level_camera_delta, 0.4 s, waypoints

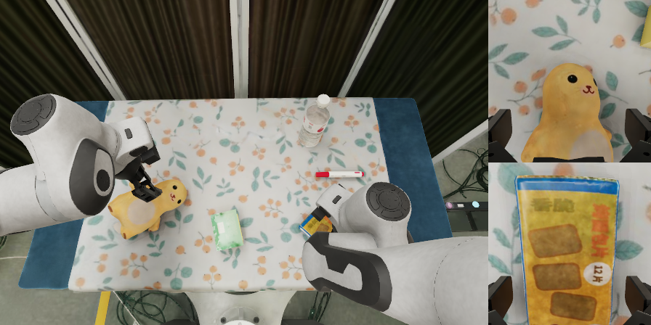R 224 811 136, 0 100 1, 71 -1 70, 85. L -229 673 249, 19 98 8, 43 0 -90, 85. Camera 868, -2 92 39, 100 2 0

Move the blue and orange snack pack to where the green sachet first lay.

R500448498500500500500 L500500500500500500501
